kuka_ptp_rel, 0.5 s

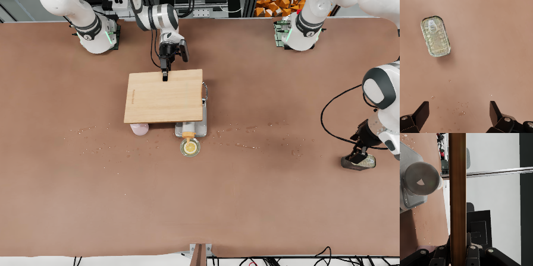R joints 79 32 7 -140 -94 85 86, 300 -144 142, 100 0 4, -4 -8 100, 17. L joints -50 23 55 -111 -25 131 -45, 639 548 222, 14 1 -99, 88 -46 12, 84. Camera 853 25 1063, -32 -2 -95, 0 100 -2

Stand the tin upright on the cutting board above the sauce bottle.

R: PTP_REL {A1 0.12, A2 0.00, A3 -0.09, A4 0.01, A5 0.05, A6 0.06, A7 -0.01}
R: GRIP(0.7)
L: PTP_REL {A1 14.21, A2 9.70, A3 -4.16, A4 7.69, A5 -3.76, A6 -4.70, A7 -1.30}
L: GRIP(84.6)
